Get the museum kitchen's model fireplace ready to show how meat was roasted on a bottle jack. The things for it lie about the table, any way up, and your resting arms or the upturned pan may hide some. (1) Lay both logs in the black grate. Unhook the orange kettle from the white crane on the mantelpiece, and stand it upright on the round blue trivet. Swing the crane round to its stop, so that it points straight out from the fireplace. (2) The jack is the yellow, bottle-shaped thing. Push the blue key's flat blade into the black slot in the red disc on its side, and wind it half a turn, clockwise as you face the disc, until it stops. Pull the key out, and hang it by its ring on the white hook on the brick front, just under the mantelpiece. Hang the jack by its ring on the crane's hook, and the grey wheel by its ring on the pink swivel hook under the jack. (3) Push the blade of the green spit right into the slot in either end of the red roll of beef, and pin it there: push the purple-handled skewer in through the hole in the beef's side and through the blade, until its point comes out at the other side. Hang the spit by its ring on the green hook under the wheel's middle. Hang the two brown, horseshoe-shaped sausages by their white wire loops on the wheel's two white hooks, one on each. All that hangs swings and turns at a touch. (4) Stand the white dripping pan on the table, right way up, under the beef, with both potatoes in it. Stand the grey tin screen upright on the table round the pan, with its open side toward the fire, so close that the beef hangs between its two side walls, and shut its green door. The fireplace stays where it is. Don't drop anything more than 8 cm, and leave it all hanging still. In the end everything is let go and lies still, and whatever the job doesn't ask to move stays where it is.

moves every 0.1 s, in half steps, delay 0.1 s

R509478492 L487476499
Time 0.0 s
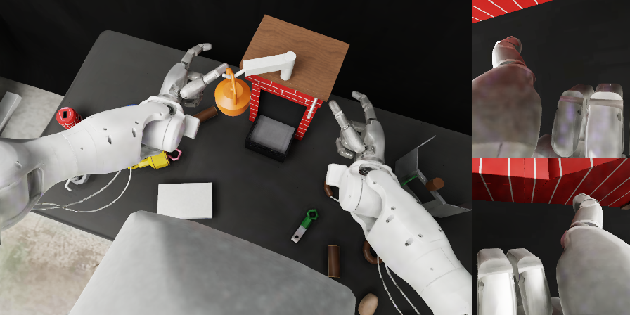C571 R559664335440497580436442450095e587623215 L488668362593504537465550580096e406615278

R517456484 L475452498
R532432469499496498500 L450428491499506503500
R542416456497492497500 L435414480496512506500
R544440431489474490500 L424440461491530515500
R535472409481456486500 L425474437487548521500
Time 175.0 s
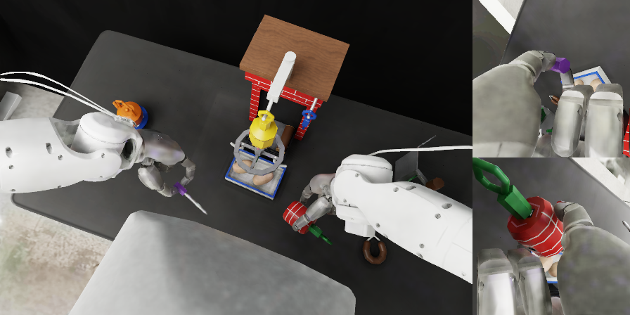C571 R531682276460574446457432440053e589585229 L467678293512587453550536579013e381587270

R453504487466560521490 L504500498
R451504488466560523490
R450504489466558523490e493506509
R445504489466558523490e493506509
R442504492468558522490
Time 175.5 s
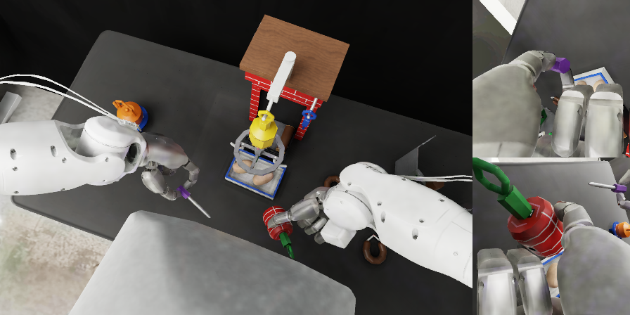C571 R520683274419544462455411492053e588589231 L468678291512587452550536579013e382587271

R440506491466560523490
R440506491465560524490
R433504492465560524490e495522504
R431504492466558521490e491520508
R437504496471548519490
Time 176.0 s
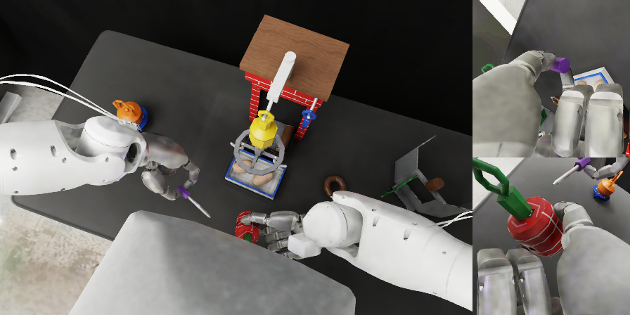C571 R504685272402518505486410540053e588596229 L468678291512587452550536579013e382587271

R443504494475542517490
R455502497483532512490
R467502499488520507490
R482500499493510505490
R495500498
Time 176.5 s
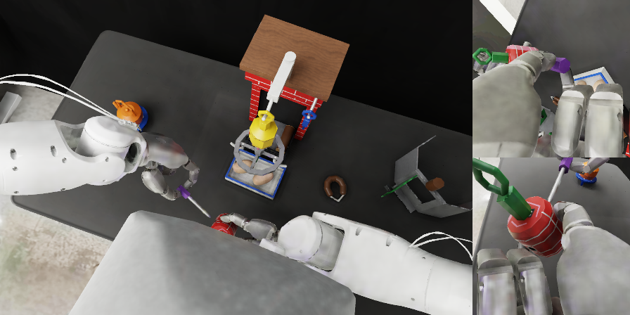C571 R493687271406510532511418556053e587604229 L468678292512587452550536579013e382587271

Re496494506
Re496494506
hold
hold
hold
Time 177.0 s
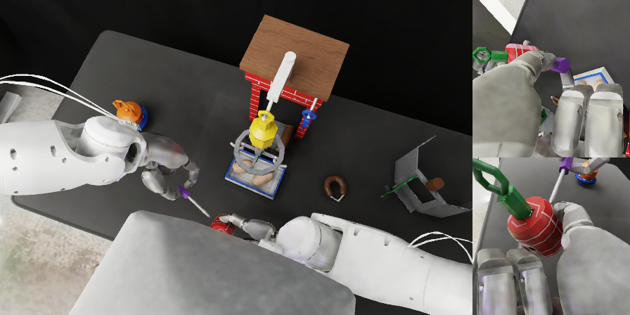C571 R493687271406509533512418556053e587604229 L468678292512587453550536579013e382587271

hold
hold
hold
L503502497
L505502496
L505502496
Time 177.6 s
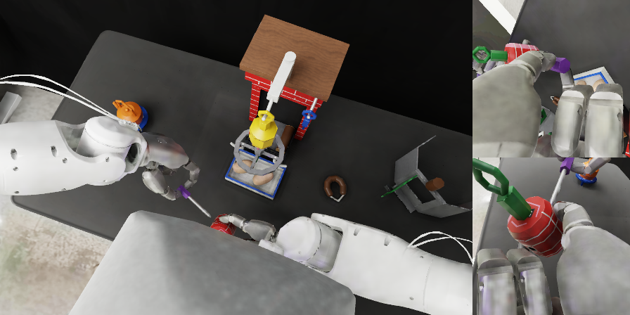C571 R493687271406509533512418556053e587604229 L468678291512587453550536579013e382587271

L505504496
L506504493499500503490
L506502493
L504502494
L505502496
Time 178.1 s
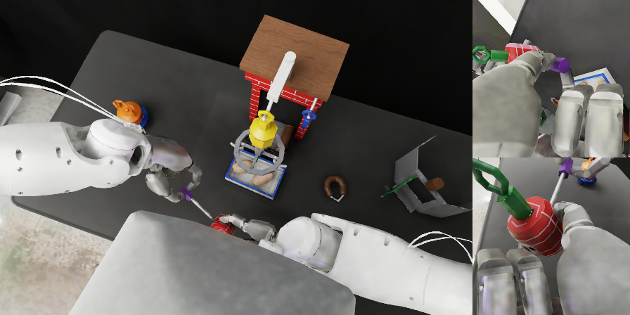C571 R493687271406509533512418556053e587604229 L470679290511587452549537579013e383587272

L507502495
L506502493
L504502494
L504502494
L504502494
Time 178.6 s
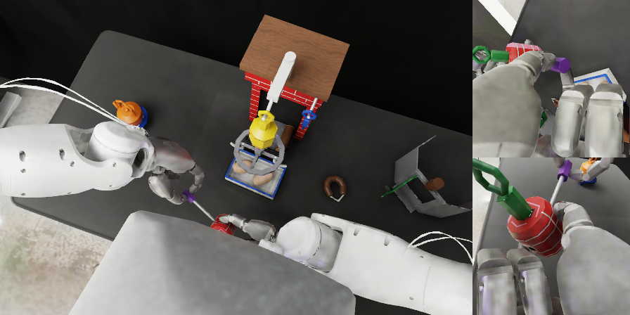C571 R493687271406509533512418556053e587604229 L471679289511587452549537579013e384588272

L506502493
L507504495
L505504496
L503502497
L505502496
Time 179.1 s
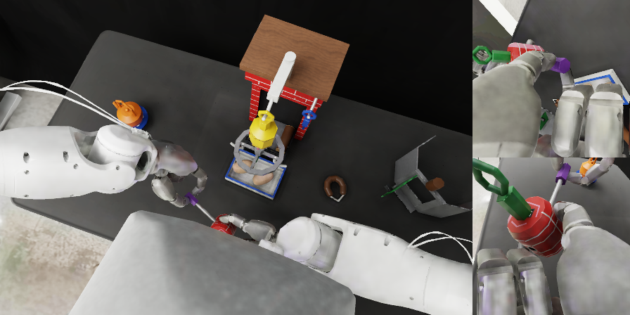C571 R493687271406509533511418556053e587604229 L472680288511587452549537579013e385588273

L506502493
L504502494
L505502496
L505502496
L504502494
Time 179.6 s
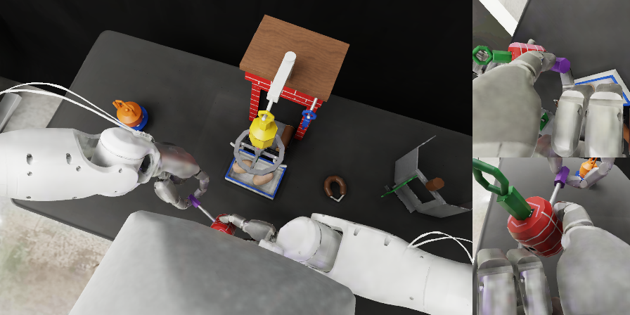C571 R493687271406509533512418556053e587604229 L474680287511587452549537579013e385589274

L504502494
L507502495
L507502495
L504502494
L504502494
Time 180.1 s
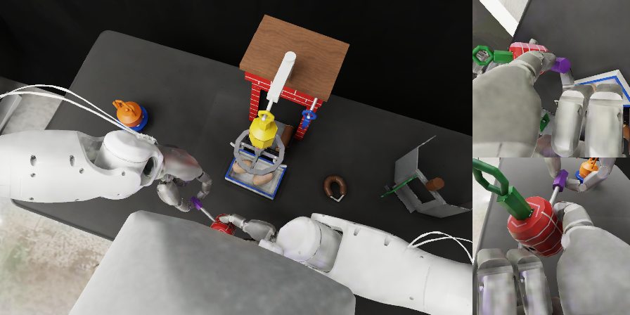C571 R493687271406509533512418556053e587604229 L475681286511587452549537579013e386589274

L505504496
L507504495
L504502494
L504502494
L505502496
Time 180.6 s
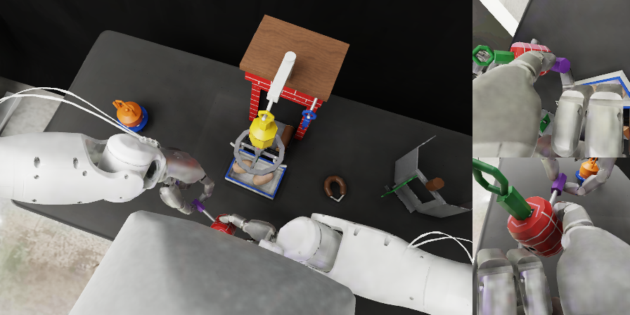C571 R493687271406509533511418556053e587604229 L476681284511587452549537579013e387590275

L505502496
L505502496
L504502494
L504502494
L507502495
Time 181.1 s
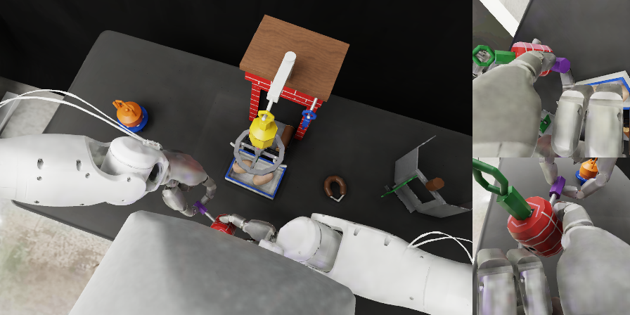C571 R493687271406509533512418556053e587604229 L477682283511587452549537579013e388590275

L507502495
L504502494
L504502494
L505502496
L505502496
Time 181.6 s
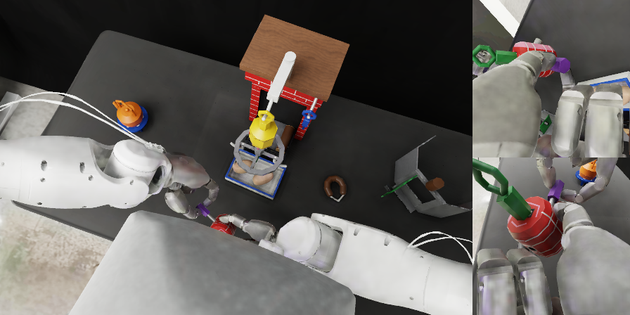C571 R493687271406509533512418556053e587604229 L479682282511587452549537579013e389590276

L506502493
L506502493
L505502496
L505502496
L504502494
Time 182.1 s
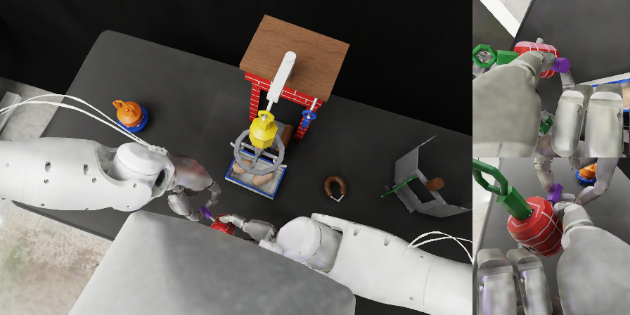C571 R493687271406509533512418556053e587604229 L480683281511587452549537579013e390591277

L504502494
L507502495
L505502496
L504502494
L504502494
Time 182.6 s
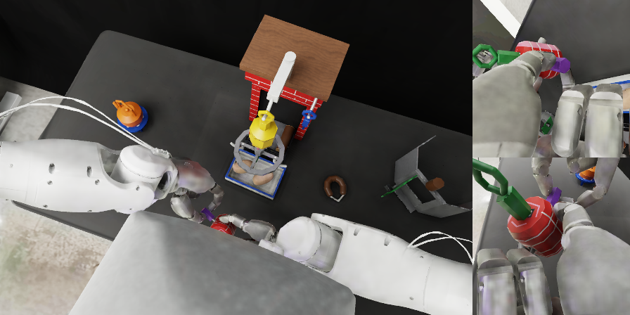C571 R493687271406509533512418556053e587604229 L481683280511587452549537579013e391592277

L505502496
L505502496
L503502497
hold
hold
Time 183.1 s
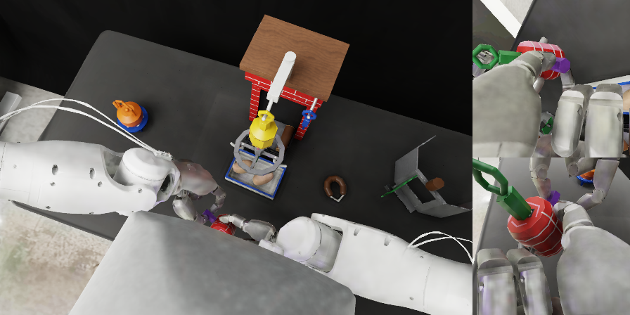C571 R493687271406509533512418556053e587604229 L482684279511587452549537579013e391592278

hold
hold
L499500498500500500521
L499500498500500500521
L500500500500500500515
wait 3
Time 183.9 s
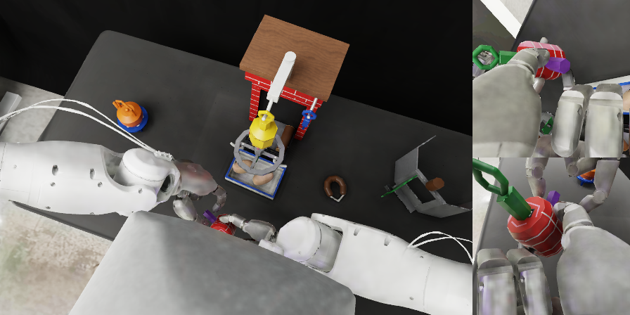C571 R493687271406509533512418556053e587604229 L482684279511587452549537579028e391592277

hold
L499486509
L496470517
L495468519
L496474517
L499486507
L501496502
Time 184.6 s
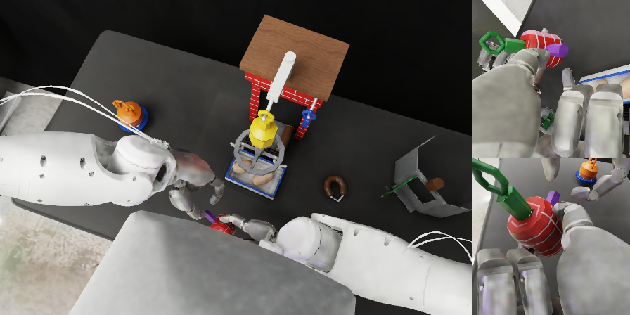C571 R493687271406509533512418556053e587604229 L481678282511587452549537579028e389589276

L500498500
hold
R505500511496510506490 L486488519493492494500
R511502521492522512490 L474476540484482489500
R519504529489532516490 L452462571478470483500
R521504534487536516490 L440450589472464480500
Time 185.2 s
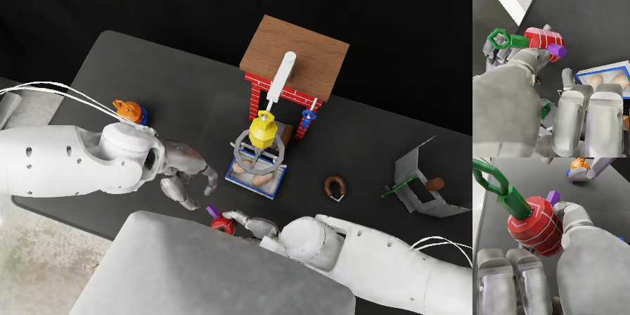C571 R494687274410505543523422558053e588606227 L477674289521582447544541580028e385588273

R521504534488536518490 L433446598469460478500
R519504535486536519490 L434444600468458477500
R521504534486536519490 L436444599468458477500
R521504533488536518490 L436446595468460477500
R521504533488536518490 L445452580472466480500
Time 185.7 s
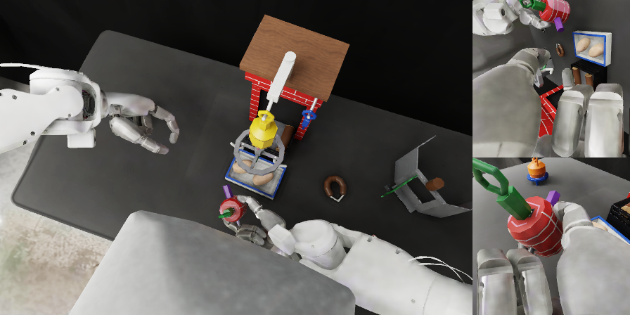C571 R499688282427498568552434554053e589612222 L462661311554559440526556579028e377586266

R519504535486538519490 L454460570476472484500
R519504535486538519490 L469472548484480489500
R521504533486536519490 L478482531490486491500
R521504533486536519490 L489492516494494496500
R519504533488536518490 L497498503
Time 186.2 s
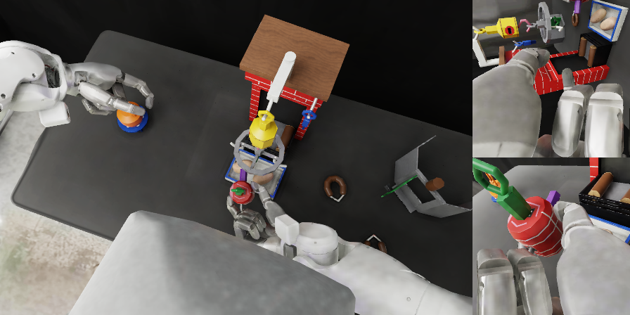C571 R505689291459497591581454535052e588619218 L450652328575539447516568572028e377586266

R518504531487534516490
R518504531487532516490
R513504525490524513490
R509502516493518509490e492518491
R505502507497510503490e496514491
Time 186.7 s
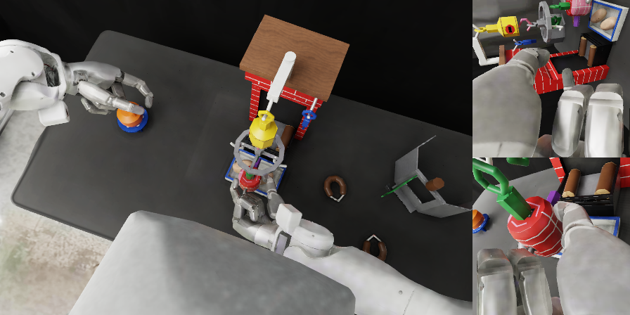C571 R509690298486503599594469514052e586624216 L450652328575538447516568571028e377586266

hold
hold
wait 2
R505500511
R511500519
R509498520
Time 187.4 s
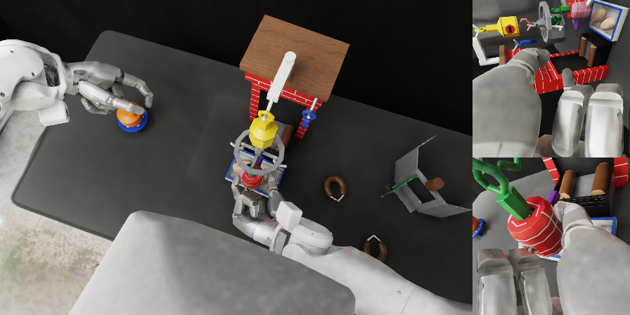C571 R510690300489504599595470512052e585626216 L450652328575538447516568571028e377586266

R508500518
R506504515
R506508513
R503510512
R503510512
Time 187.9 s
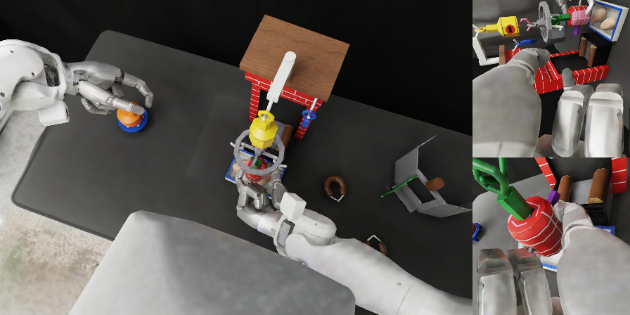C571 R512691304489504599595470512052e584626217 L450652328575538447516568571028e377586266

R504510509
R503510507
R499506503
hold
hold
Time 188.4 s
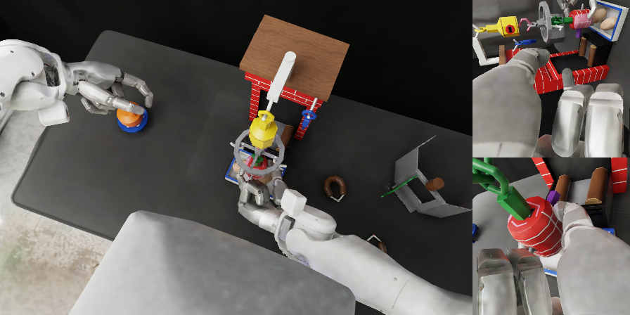C571 R513693306489504599595470512052e583626219 L450652328575538447516568571028e377586266

hold
R500500500500500500520
R500500500500500500520
R500500500500500500517
hold
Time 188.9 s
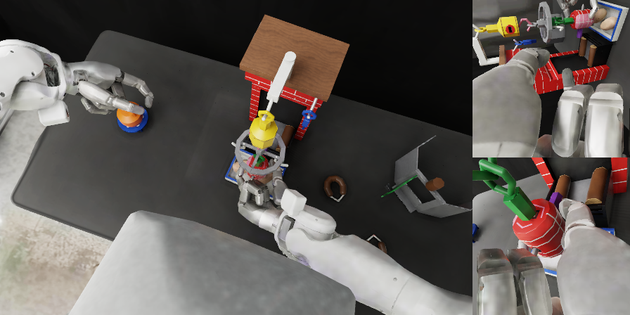C571 R513693306489504599595470512065e583626219 L450652328575538447516568571028e377586266

hold
hold
hold
R507512480
R511524460
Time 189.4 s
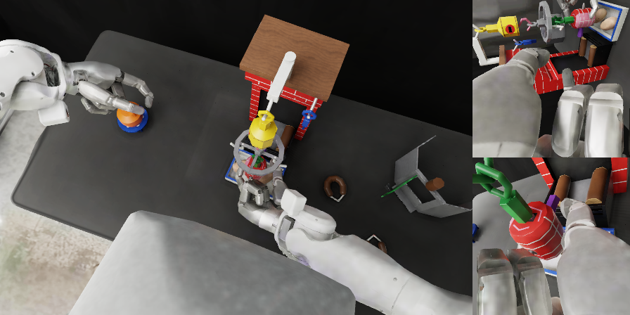C571 R513694305489504599595470512066e583626218 L450652328575538447516568571028e377586266

R513526460
R511520465
R505510481
R502504495
hold
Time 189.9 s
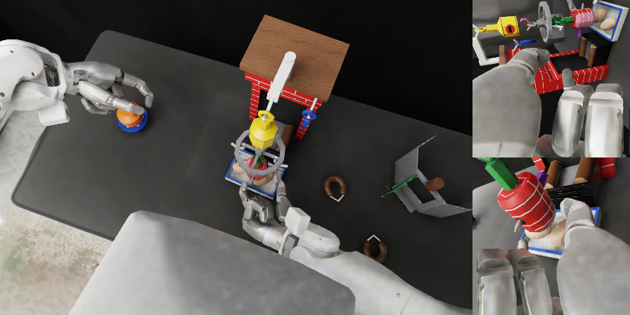C571 R515698297489504599595470512067e585627214 L450652328575538447516568571028e377586266

hold
hold
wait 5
R508494492509492492500
R515488485522486484500
R535488474533480471500
